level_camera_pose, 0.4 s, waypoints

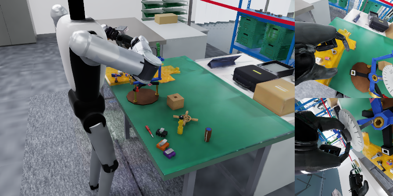R -19 539 1319, 59 76 26, -40 -1 92, 36, tips 73 131 68, 41 139 146, 26 99 68, 2 107 72, -20 113 68. L -117 520 1522, 31 70 -65, -95 18 -26, 61, tips 59 -113 105, 3 -148 153, -8 -97 68, -29 -99 69, -49 -97 67. Camera 768, 0 51 86, 100 0 0
R495635580559576526460499592036t500500500i500500500m500500500r500500500l500500500 L471630631531570435405518474061t500500500i500500500m500500500r500500500l500500500

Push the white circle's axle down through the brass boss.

R493635581559576527460499592000 L471630631531570435405518474065t500499499
